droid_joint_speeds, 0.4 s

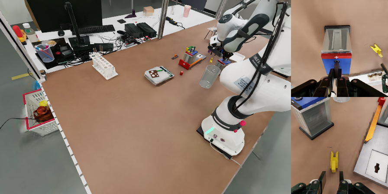R joints 39 31 -11 -118 65 126 -140, 428 -143 48, -32 59 -74, 88 48 0, 30. L joints -78 10 21 -134 -73 149 -69, 281 19 146, -14 -56 -82, 97 -25 0, 11. Camera 4 1103 672, 47 -47 -75, -64 -76 8

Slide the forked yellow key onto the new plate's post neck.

[0.01, 0.09, 0.05, 0.05, 0.06, 0.05, -0.02, 0.66, 0.00, 0.00, 0.00, 0.00, 0.00, 0.00, 0.00, 0.99]
